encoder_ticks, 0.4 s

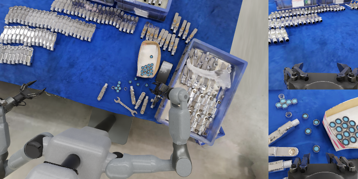R joints 38 16 -66 89 29 -27 -79, 491 -316 74, 11 42 -90, 98 -21 2, 43. L joints 133 -49 -112 -122 -52 36 50, 292 450 120, 75 -32 -58, -37 -93 3, 89. Camera 398 -209 1053, 4 1 -100, 26 -97 0
2485,2231,1291,3059,2383,1737,1153,43,3562,1493,778,659,1457,2452,2619,89

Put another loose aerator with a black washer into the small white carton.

2468,2234,1286,3063,2391,1738,1175,44,3562,1493,778,659,1457,2452,2619,89
